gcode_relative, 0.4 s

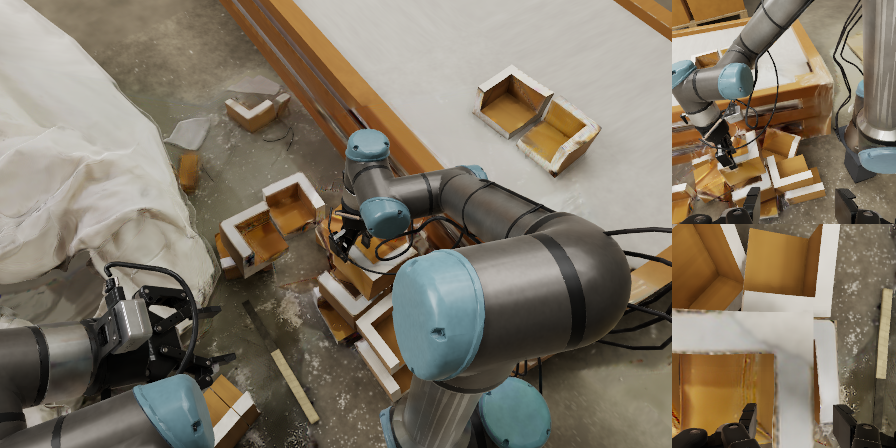R 444 -277 266, -8 14 -99, 0 99 14, 60. L 313 70 636, -12 -72 -68, -95 28 -13, 59. Camera 57 83 1257, 40 -32 -86, -62 -78 0

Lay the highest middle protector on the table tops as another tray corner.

T1 G91 G1 X-1.3 Y3.1 Z-21.7 A0.0 B0.0 C0.0 S59.7
T2 G91 G1 X0.0 Y0.0 Z0.0 A0.0 B0.0 C0.0 S59.9
